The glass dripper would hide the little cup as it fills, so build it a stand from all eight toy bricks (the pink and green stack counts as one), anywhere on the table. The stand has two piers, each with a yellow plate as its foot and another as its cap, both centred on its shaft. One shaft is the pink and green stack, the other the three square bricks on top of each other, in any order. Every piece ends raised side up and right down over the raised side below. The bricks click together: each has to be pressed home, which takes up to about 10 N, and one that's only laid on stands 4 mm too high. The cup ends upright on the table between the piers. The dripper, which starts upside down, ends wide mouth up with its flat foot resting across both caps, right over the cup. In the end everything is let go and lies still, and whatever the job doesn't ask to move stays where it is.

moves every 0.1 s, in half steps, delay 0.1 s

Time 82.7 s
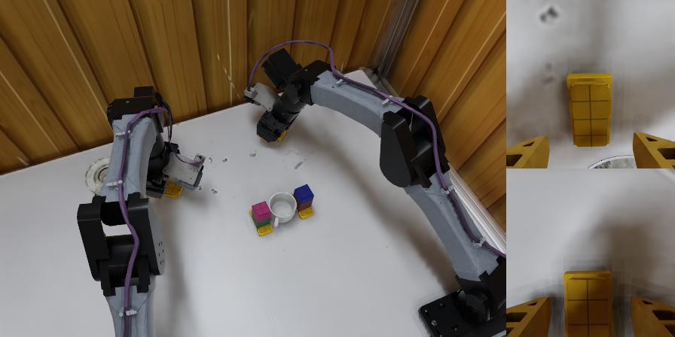C559 R509698395466593516552504586050 L449700354501600501475501403050

R501506498
R500504500
hold
hold
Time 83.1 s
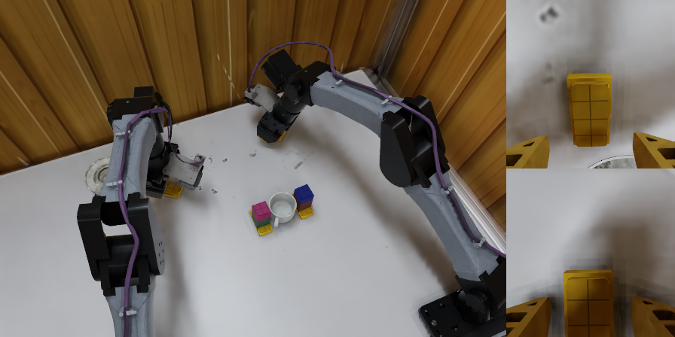C559 R509699395467593516552504586050 L449700354501600501475501403050

hold
hold
hold
R500498500500500500460
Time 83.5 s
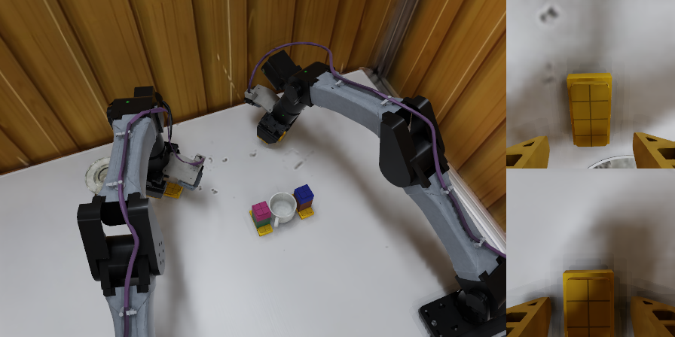C559 R509699395467593515551504586050 L449700354501600501475501403050

R500498500500500500460
R500498500500500500469
R500498500500500500470
R500498500500500500470
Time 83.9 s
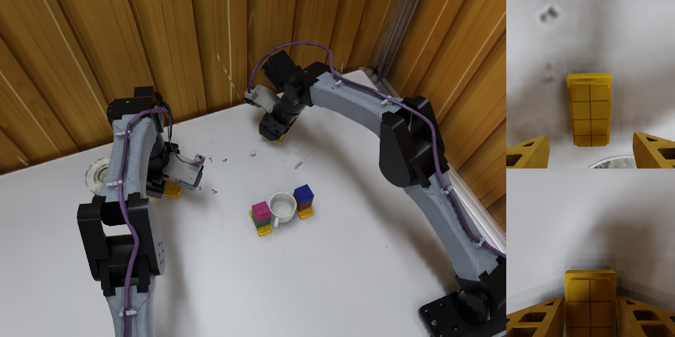C559 R509699395467593515551504586031 L449700354501600501475501403050

R500498500500500500470
R503482497
R506466495497500497490
R500440500500500500490
R496416505503500503490
R505416491503510503490
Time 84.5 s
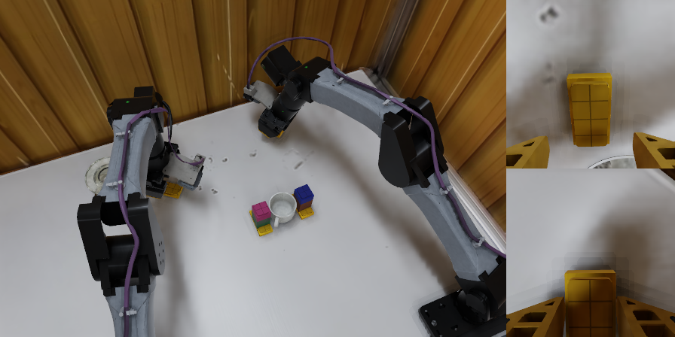C559 R508692397465592518551503586031 L449700354501600501475501403050

R516422473499522502490
R541418424491544495490
R551382390491562495490
R542356369501572502490
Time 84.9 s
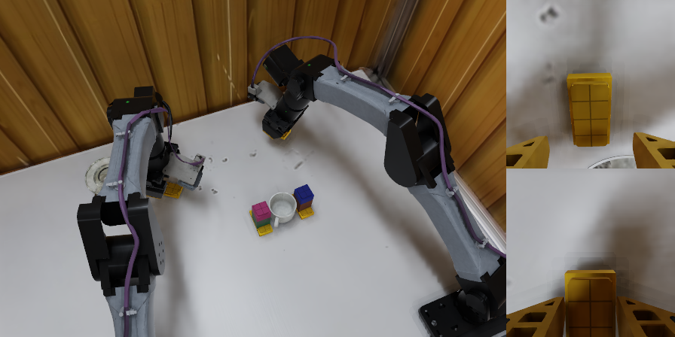C559 R515692387475596514563505577031 L449700354501600501475501403050

R533354366511578512490
R540386362515578513490
R545416365516576515490
R543442381515560513490
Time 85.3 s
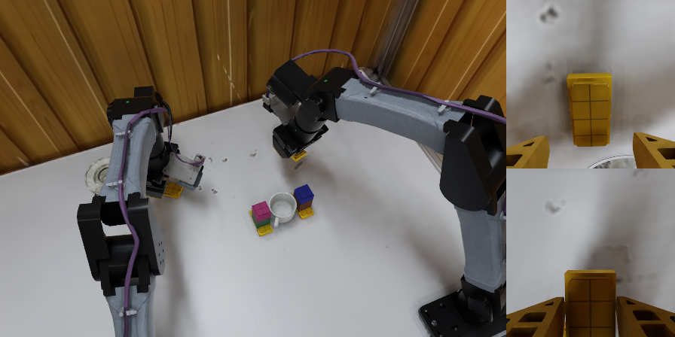C559 R521678362482596522583503555031 L449700354501600501475501403050

R534452395515546515490
R518468437515532515490
R511486463515524513490
R506494487512518510490
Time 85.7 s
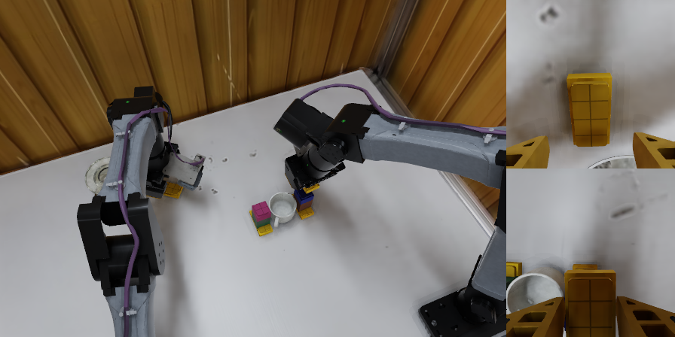C559 R525677346484595526590503543031 L449700354501600501475501403050

R506494493510512507490
R502480499510510509490
R499472502510508509490
R499468502510506509490
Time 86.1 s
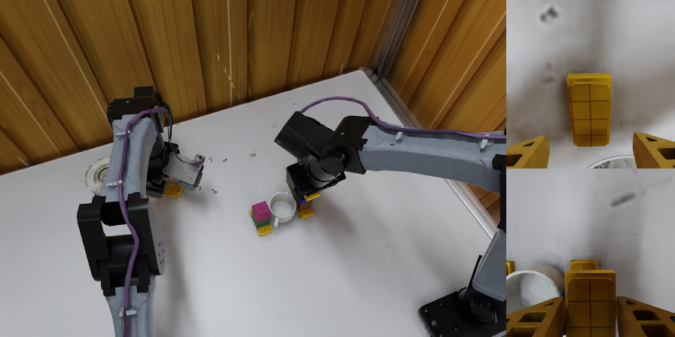C559 R526681345485595527591503541031 L449700354501600501475501403050

R502468501510506507490
R502468501508506507490
R504468499508506507490
R502470501508504507490
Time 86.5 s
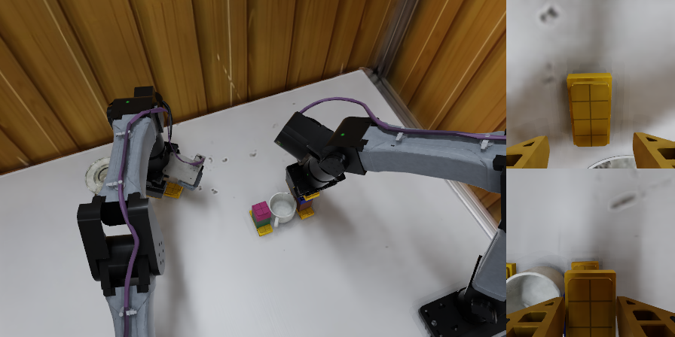C559 R525680345484594529592504540031 L449700354501600501475501403050

R502478501505504504490
R502490501
hold
hold
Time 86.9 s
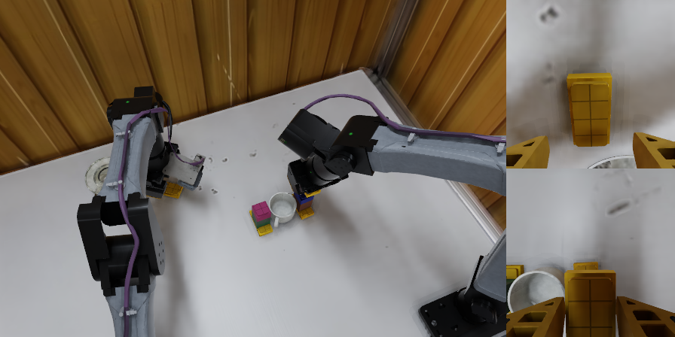C559 R526676345482593532592505538031 L449700354501600501475501403050

hold
R499506498
R495510496500500500490
R493514494
R493518494
R495520494
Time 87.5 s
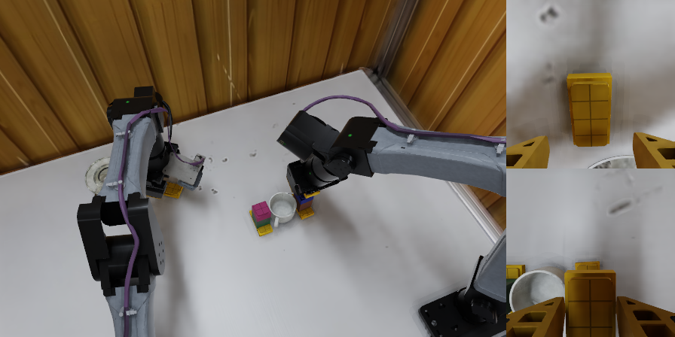C559 R525677344482593532592505538031 L449700354501600501475501403050

R495522494
R495522494
R495522494
R497518497
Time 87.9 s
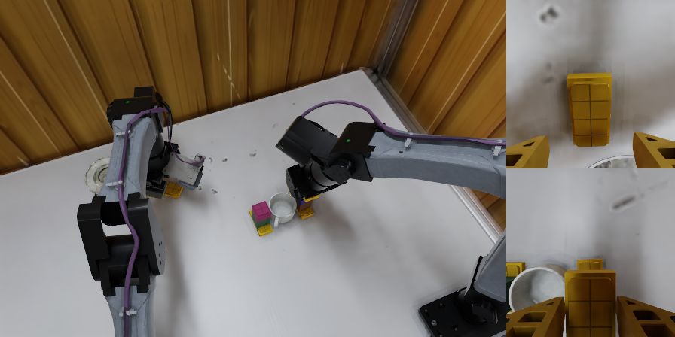C559 R525678343482593532592505538031 L449700354501600501475501403050

R498514501
R499514502
R499512502
R500512500
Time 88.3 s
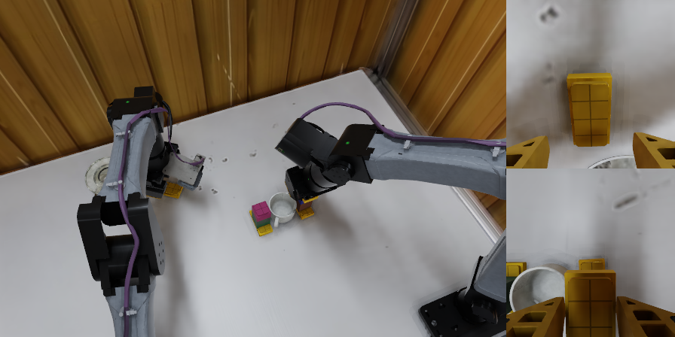C559 R524679343481593532592505538031 L449700354501600501475501403050

R500512500
R502512501
R502510501
R502510501
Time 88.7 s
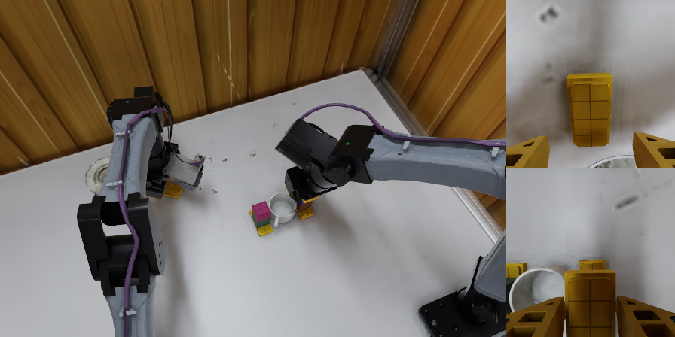C559 R524679343481593532592505538031 L449700354501600501475501403050

R502506501
hold
hold
hold
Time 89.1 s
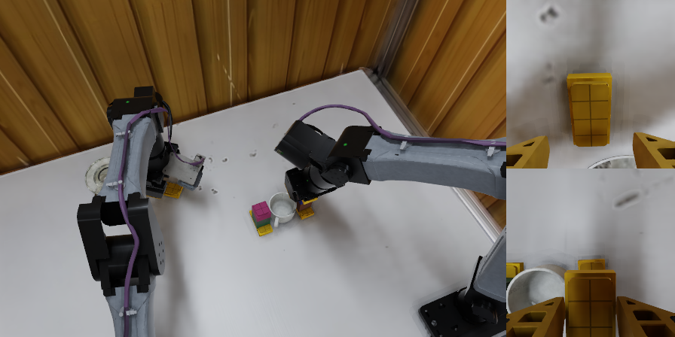C559 R525681343483593532592504538031 L449700354501600501475501403050

R499506502499500498490
R498512501497500495490
R498516501
R498512501
R502516499497500495490
R507520496495500494490
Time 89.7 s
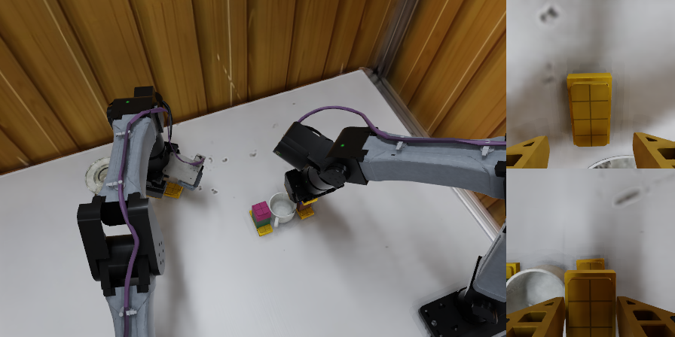C559 R524682343484594531592503538031 L449700354501600501475501403050

R508522494493500494490
R509524492494500492490
R509526490492498491490
R511526491492498491490
R511526491492500491490
R511526491492500491490
R511526491492498491490
R511526491492498491490
R511526491492500491490
R509526490492498491490
R509526490492498491490
R511526491492498491490
R511526491492500493490
R509526490492498491490
R509526490492498491490
R510526488492498491490
R511526491492500491490
R512526487492498491490
R515526484490498491490
R515526484490498491490
R515526485492498491490
R515526485490498491490
R515526484490498491490
R515526485490498491490
R515526485490498491490
R515526484490498491490
R515526484490498491490
R515526484490498491490
R515526484490498491490
R515526484490498491490
R515526484490498491490
R515526484490498491490
R513526483490498491490
R513528483490498493490
R513528483490498493490
R513528483490498493490
R513528483490498491490
R513526483490498491490
R513526483490498493490
R513528483490498493490
R513528483490498491490
R513528483490498491490
R513526483490498493490
R513526483490498493490
R513528483490498491490
R513528483490498493490
R513528483490498491490
R511498491490498491490
R507470496489498488490
R498446501492498493490
R488424505498498501490
R491434504504498509490
R496456501506500514490
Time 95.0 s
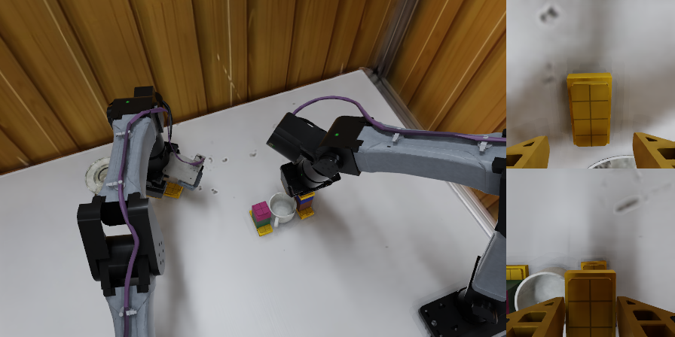C559 R522676345485594531593503538031 L449700354501600501475501403050

R506480493504500509490
R512492489502500507490
R504484493504500509490
R499478498505500512490
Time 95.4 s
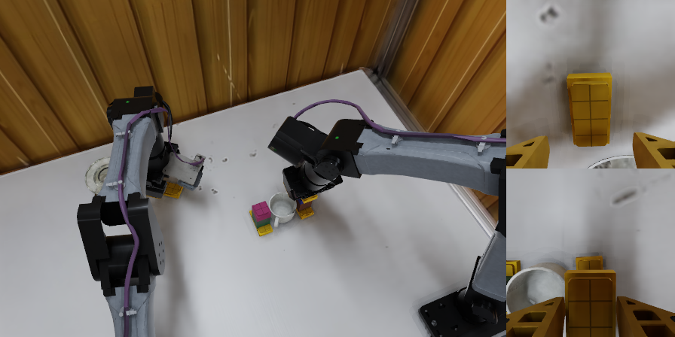C559 R525681343488595529593500538031 L449700354501600501475501403050

R493466502507500512490
R493464504507500512490
R495462503505500512490
R495462503505502512490
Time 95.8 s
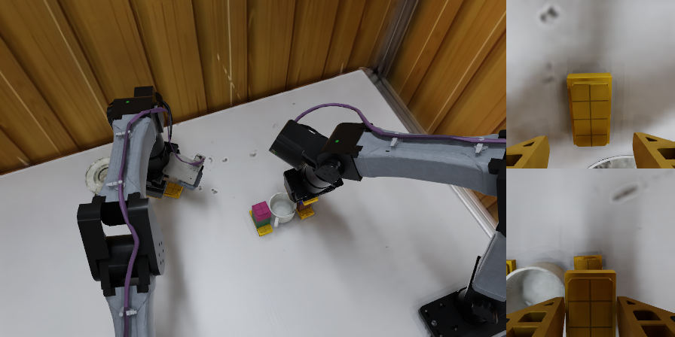C559 R525682343487595529593501538031 L449700354501600501475501403050

R496462501505500512490
R496462501505500512490
R496466501504500509490
R494476500502500507490
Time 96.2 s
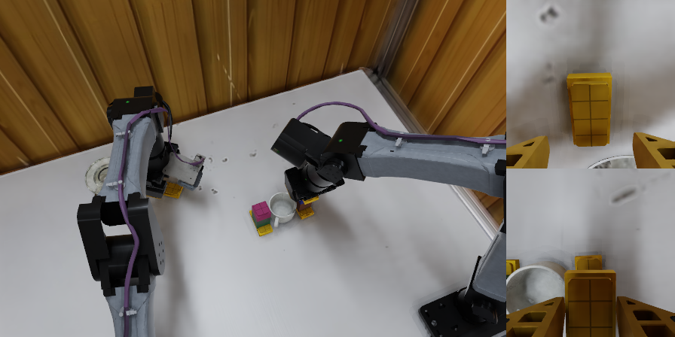C559 R525678343484594531593503538031 L449700354501600501475501403050

R494490500
R496496501
R496498501
R496498501
R496498501
R496498501
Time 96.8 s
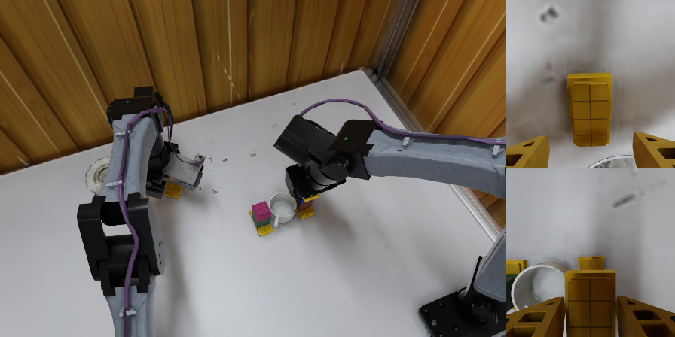C559 R525677343483594531592504538031 L449700354501600501475501403050

R496498501
hold
hold
R502504499
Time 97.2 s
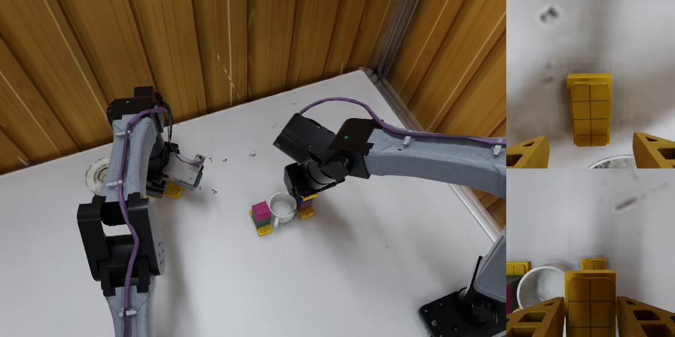C559 R524676343482593531592505538031 L449700354501600501475501403050

R502504499
R502508501
R502514501500498500490
R502518501
R504524501
R506528502499496498490
R511532499
R510528501
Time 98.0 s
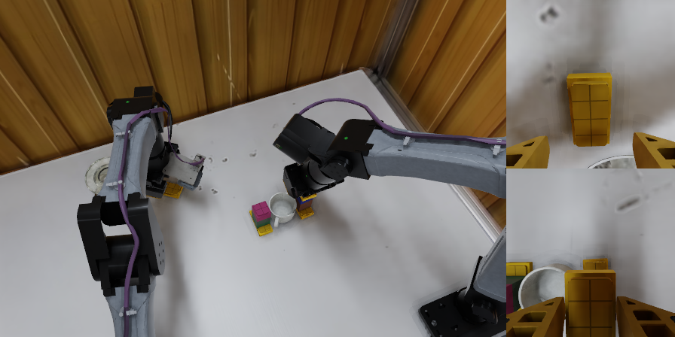C559 R523677343481593531592506538031 L449700354501600501475501403050

R512528501
R510524503
R510522503
R510522503
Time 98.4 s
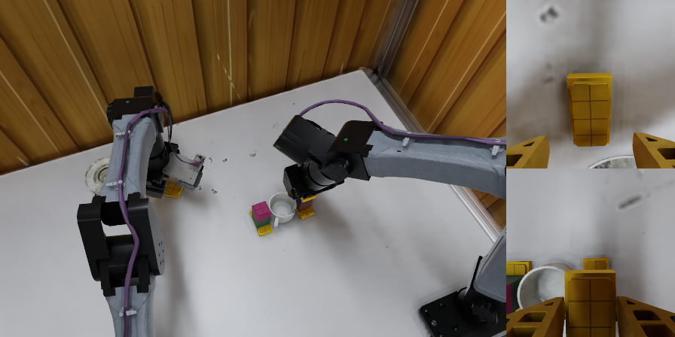C559 R523677343481593531592506538031 L449700354501600501475501403050

R510522503
R510520503
R506512502
R502508501
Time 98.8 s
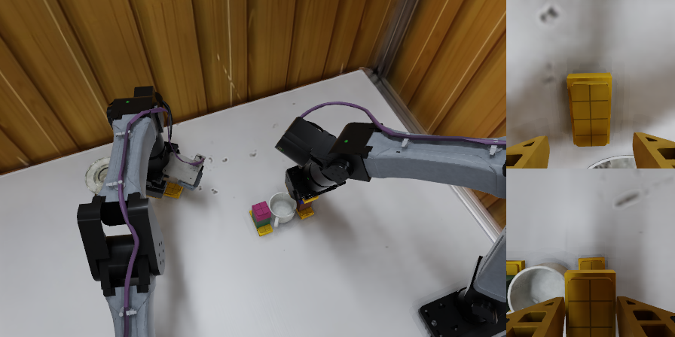C559 R525680343482594531592505539031 L449700354501600501475501403050

R500506500
R500504500
R501504498
R501504498
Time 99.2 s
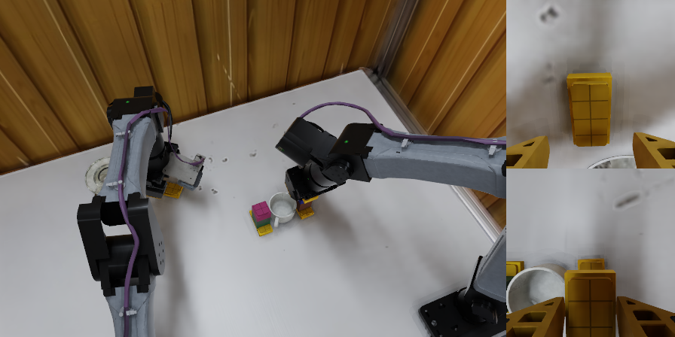C559 R525680344482593531592505540031 L449700354501600501475501403050

R501504498
hold
hold
hold
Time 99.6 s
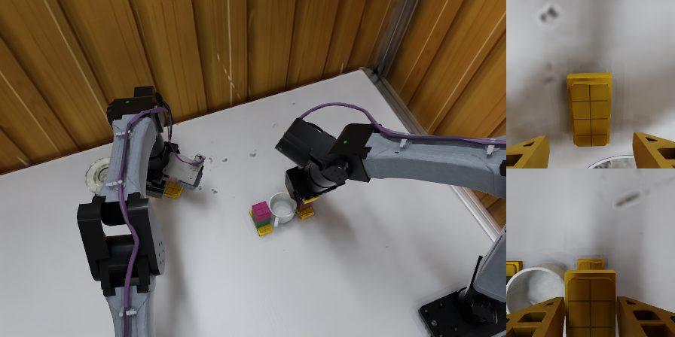C559 R525680343482594530592505540031 L449700354501600501475501403050

hold
hold
R499502498
R499502498
R497504497
R497502497
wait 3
R498504499499500498490
R498510499
R498512501497500495490
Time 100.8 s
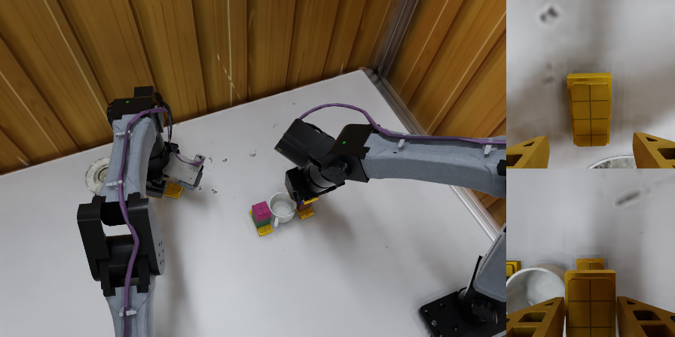C559 R525682343483594530592504539031 L449700354501600501475501403050

R498510501
R502516499497500495490
R508522494496500493490
R509524492494500492490
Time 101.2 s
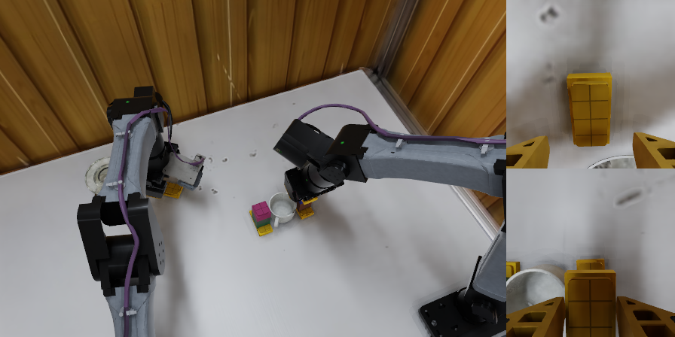C559 R524682344483594530592504539031 L449700354501600501475501403050

R511526491494500492490
R511526491494500492490
R512526489492500491490
R512526489492500491490
R512526489492500491490
R512526489492500491490
R512526489492500491490
R512526489492500491490
R512526489492500491490
R512526489492500491490
R512526489492500491490
R512526489492500491490
R512526489492500491490
R512526489492500491490
R512526489492500491490
R512526489492500491490
R509498492492500491490
R507470496491500489490
R497446503493500494490
R490422505499500502490
R490434505507498510490
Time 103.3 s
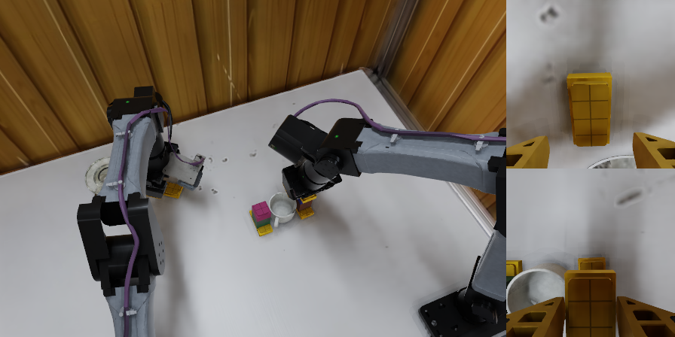C559 R522677345485595528592503540031 L449700354501600501475501403050

R495454503513496514490
R506478495509498511490
R510486495508498509490
R502480501508498509490
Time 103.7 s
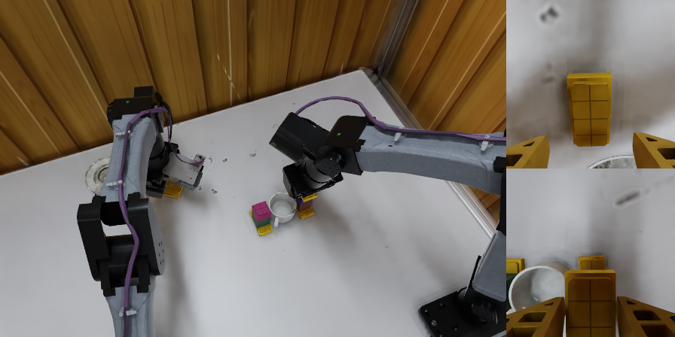C559 R525681343487595527592502540031 L449700354501600501475501403050

R497476503509498511490
R492466506509498511490
R492464506509498511490
R494464507509498511490
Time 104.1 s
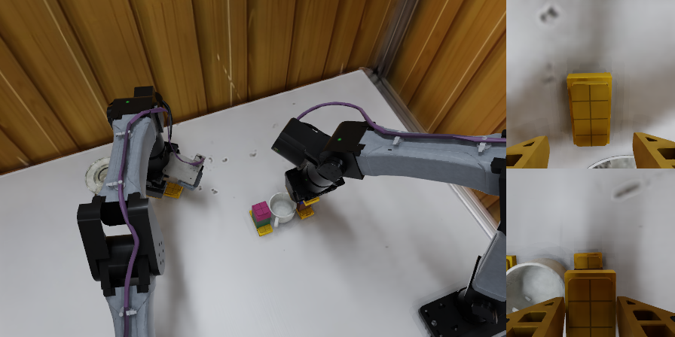C559 R525681343486595527592502540031 L449700354501600501475501403050

R494464507509498511490
R494462507510498509490
R494462505508498509490
R496464505508498509490
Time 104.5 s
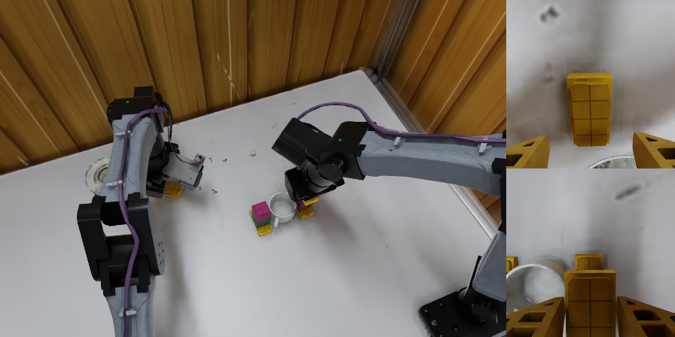C559 R525680343485595528592503540031 L449700354501600501475501403050

R496472505507498506490
R499486504
hold
R499504502
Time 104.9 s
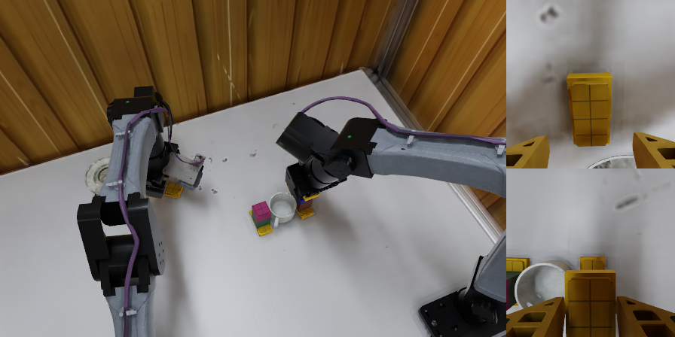C559 R524676343481594530591505541031 L449700354501600501475501403050

hold
R499504502
R501504502
R501504502
R502504501
R502504501
R502504501
R502504501
R499508502
R499514502500502500490
R499518502
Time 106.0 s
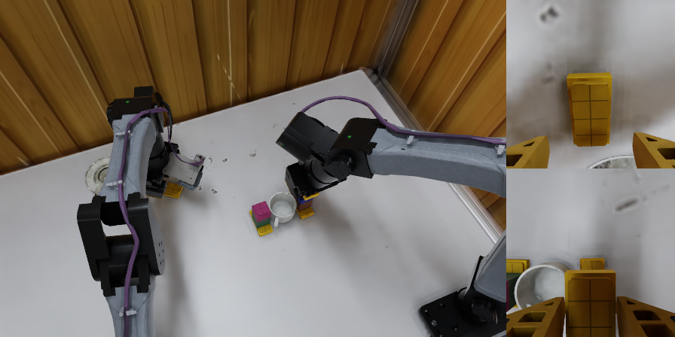C559 R524676344481593531591505541031 L449700354501600501475501403050

R500522500
R500520500
R501522498
R500518500
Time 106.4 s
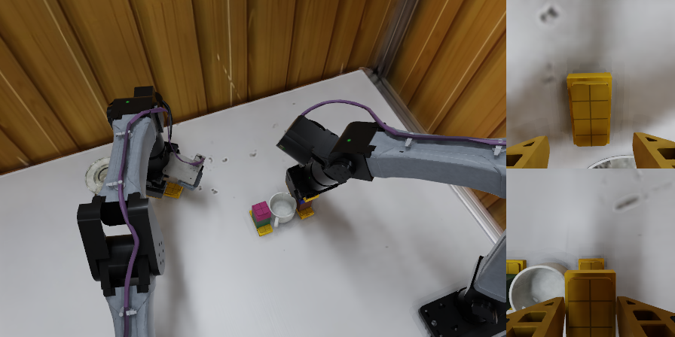C559 R525679343481593531591505541031 L449700354501600501475501403050

R498512499
R498506501
R498508501
R498508499
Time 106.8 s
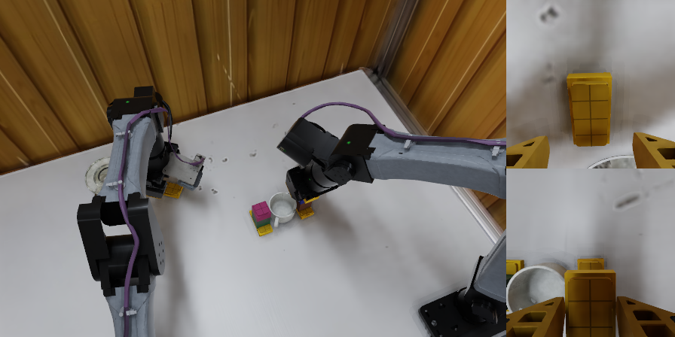C559 R525680343481593531591505541031 L449700354501600501475501403050

R500508500
R500508500
R500508500
R500508500
R500506500
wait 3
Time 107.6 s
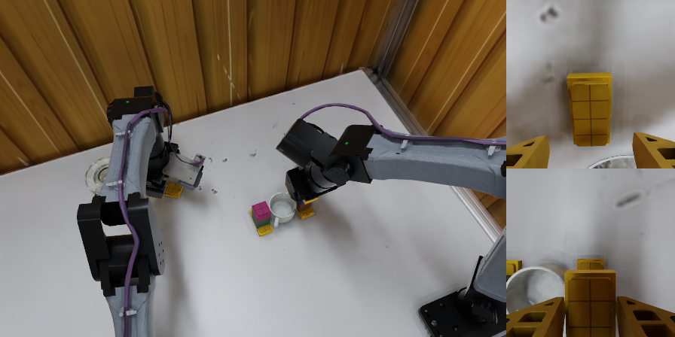C559 R525681343482594531591504541031 L449700354501600501475501403050

R498504499499500498490
R496512501
R498514501497500497490
R498510501
R501514498497500495490
R504520495495500494490
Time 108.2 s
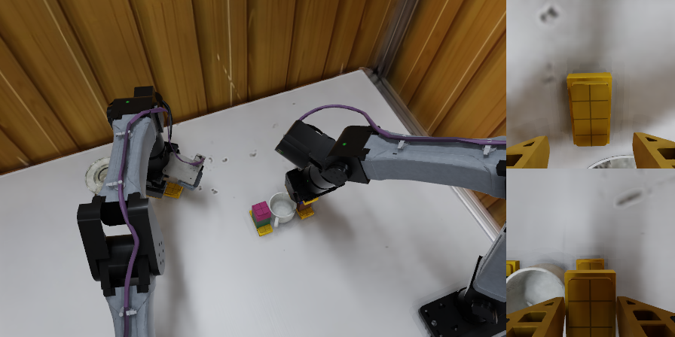C559 R525682344483594530591504540031 L449700354501600501475501403050

R507522492494500492490
R509524490494500492490
R509524490492500491490
R510526488492500491490
R510526488492500491490
R510526488492500491490
R510526488492500491490
R510526488492500491490
R509524490492498491490
R510524488492498491490
R510524488492498491490
R510524488492498491490
R510524488492498491490
R510524488492498491490
R510524488492498491490
R510524488492498491490
R510524488492498491490
R512526487492498491490
R513526483490498493490
R513526483490498493490
R513528483490498493490
R513528483490498493490
R513526483490498493490
R513526483490498493490
R513528483490498493490
R513528483490498491490
R513526483490498493490
R513526483490498493490
R513528483490498491490
R511526482490498493490
R513526483490498493490
R513526483490498493490
R510498488490498491490
R507470496489498488490
R498446501492498493490
R490424505498498501490
R491436502504496509490
R496458499509496513490
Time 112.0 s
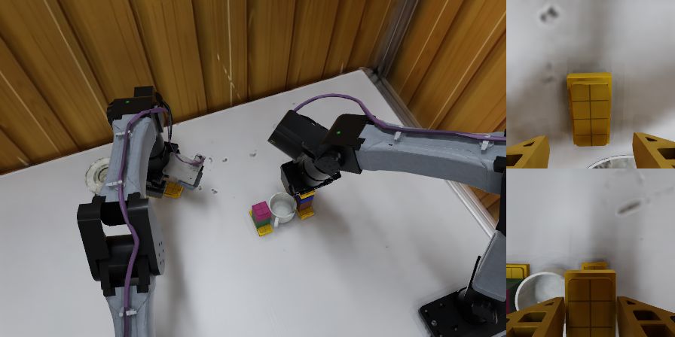C559 R522676345483594530591503540031 L449700354501600501475501403050

R507482490506496508490
R512492487503496505490
R506484493504496507490
R501478498505498510490
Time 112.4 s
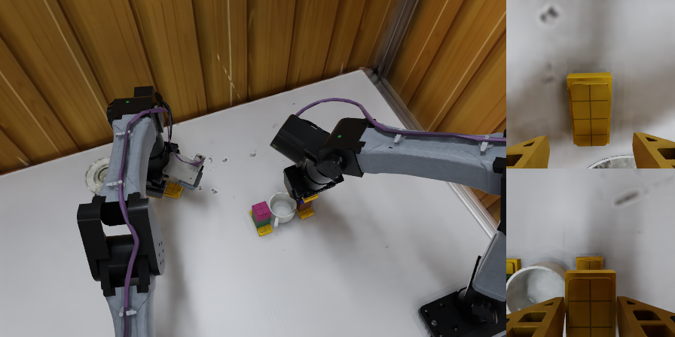C559 R525681343486595528591501540031 L449700354501600501475501403050

R498472499507496510490
R496466501507496510490
R495464503507498510490
R496464501505498510490
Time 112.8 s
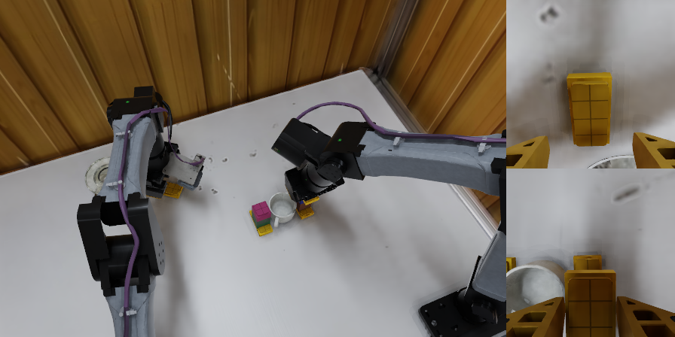C559 R525681343486595528591502540031 L449700354501600501475501403050

R496464501505498510490
R496464501505498510490
R496466501505498510490
R496474501504498507490
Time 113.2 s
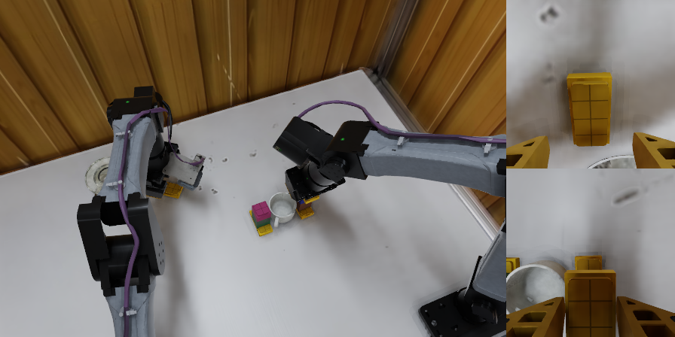C559 R525678343483594530591504540031 L449700354501600501475501403050

R498490501
hold
R501506498
R499504498
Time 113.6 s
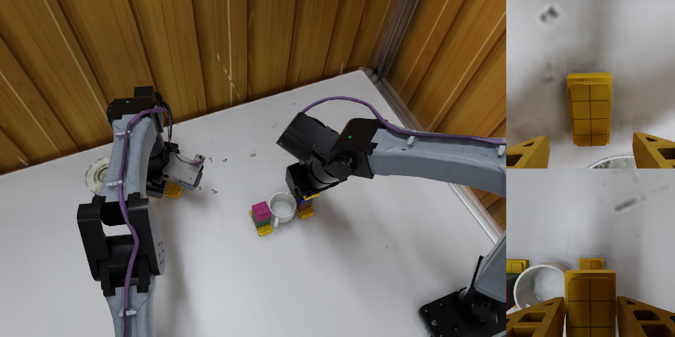C559 R525676343481593531591505541031 L449700354501600501475501403050

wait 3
R498508501
R496512501
R496516501
R498522499
R501526498
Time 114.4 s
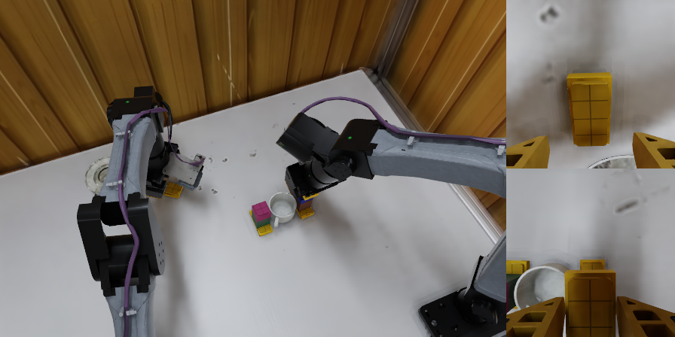C559 R524677344480593532591505541031 L449700354501600501475501403050

R503528497
R501522498
R499516498
R496512499
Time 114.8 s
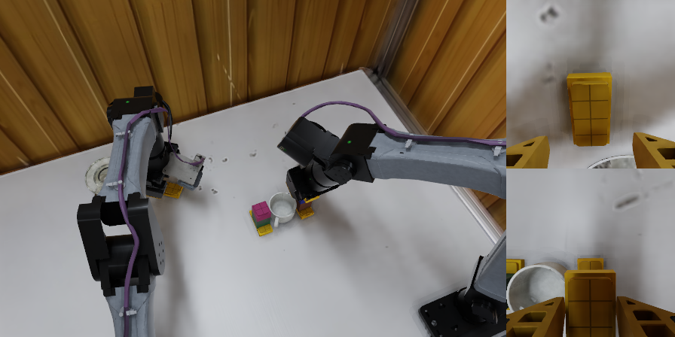C559 R525679343481593531591505541031 L449700354501600501475501403050

R498512499
R500512500
R501512498
R501512498
R501512498
R501512498
R501510498
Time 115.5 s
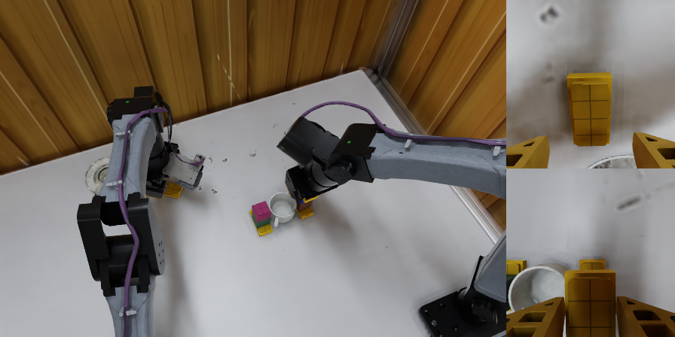C559 R524679343481593531591505541031 L449700354501600501475501403050

R500506500
hold
hold
hold
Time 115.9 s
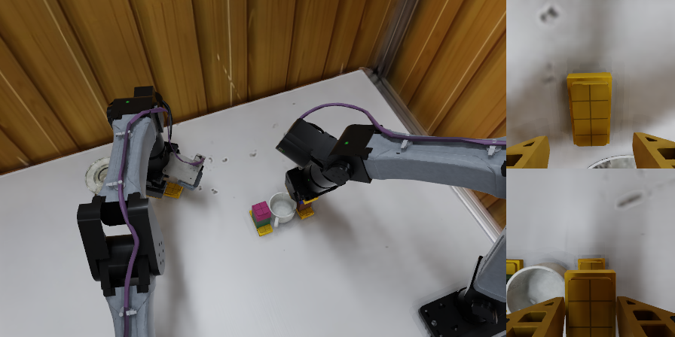C559 R525681343482594530591504541031 L449700354501600501475501403050

hold
R500506500499500498490
R499512502
R499516502497500495490
R499512502
R502514499497500495490
R506518495495500494490
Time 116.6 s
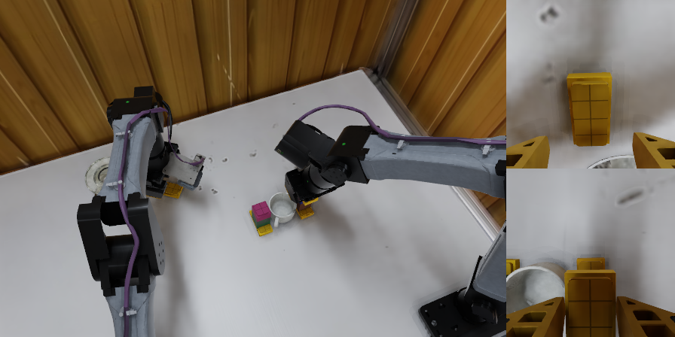C559 R525682343482594530591504541031 L449700354501600501475501403050

R508520494495500494490
R509518492495500494490
R509518490493500494490
R511518491493500494490
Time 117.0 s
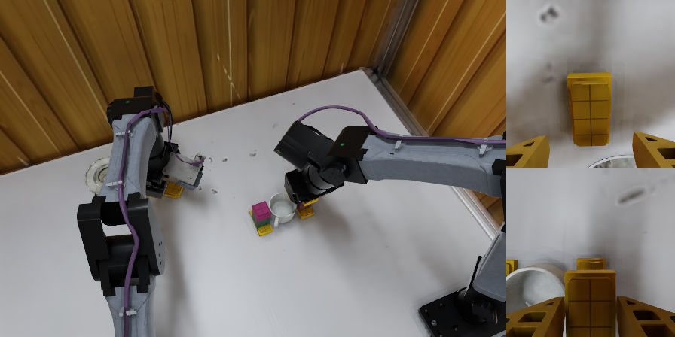C559 R525683343483594529591504541031 L449700354501600501475501403050

R511518491493500494490
R509518490493500494490
R510518488493498494490
R509518490493498494490
R509518490493500494490
R509518490493500494490
R509518490493498494490
R509516490493500494490
R509516490493498494490
R509516490493498494490
R509516490493500494490
R509516490494500492490
R509516490494500492490
R509516492495500494490
R509516492495500494490
R509516492493500494490
R511516491493500494490
R508506494495500494520
R503496497495500494520
R502478499495500494517
R501446502
R496408505
